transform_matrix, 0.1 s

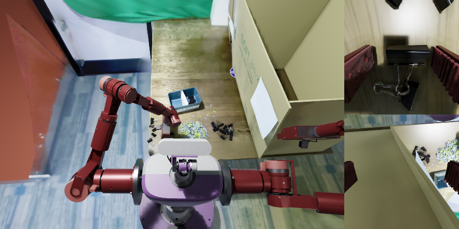R 186 -472 443, 31 5 -95, -2 100 5, 92. L 391 91 24, 0 14 -99, 100 -2 -1, 57. Camera -181 38 1262, 50 0 -87, 0 -100 0
right matrix: -0.949 -0.024 0.314 0.186 -0.007 0.999 0.054 -0.472 -0.315 0.049 -0.948 0.443; gripper: 0.092
left matrix: 0.020 1.000 -0.003 0.391 0.990 -0.020 0.143 0.091 0.143 -0.006 -0.990 0.024; gripper: 0.057

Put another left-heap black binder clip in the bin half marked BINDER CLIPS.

left matrix: 0.020 1.000 0.005 0.393 0.990 -0.020 0.141 0.091 0.141 0.002 -0.990 0.019
